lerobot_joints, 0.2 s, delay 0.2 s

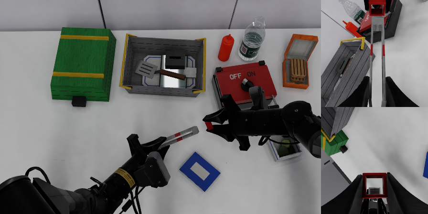R joints 10 100 -54 66 46 7, 342 -101 140, 27 70 -66, -61 -40 -68, 25. L joints -47 108 -27 -8 -58 48, 297 17 113, 73 -61 -31, -62 -38 -69, 16. Camera 17 24 924, 43 0 -90, 0 -100 0
{"right_j1.pos": 10.4, "right_j2.pos": 100.4, "right_j3.pos": -54.4, "right_j4.pos": 65.9, "right_j5.pos": 46.1, "right_j6.pos": 7.0, "right_grip.pos": 25, "left_j1.pos": -47.4, "left_j2.pos": 107.9, "left_j3.pos": -26.6, "left_j4.pos": -7.6, "left_j5.pos": -58.3, "left_j6.pos": 48.0, "left_grip.pos": 16}

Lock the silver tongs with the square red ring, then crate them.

{"right_j1.pos": 11.6, "right_j2.pos": 100.5, "right_j3.pos": -54.0, "right_j4.pos": 67.9, "right_j5.pos": 46.1, "right_j6.pos": 6.0, "right_grip.pos": 14, "left_j1.pos": -47.4, "left_j2.pos": 107.9, "left_j3.pos": -26.6, "left_j4.pos": -7.6, "left_j5.pos": -58.3, "left_j6.pos": 48.0, "left_grip.pos": 0}
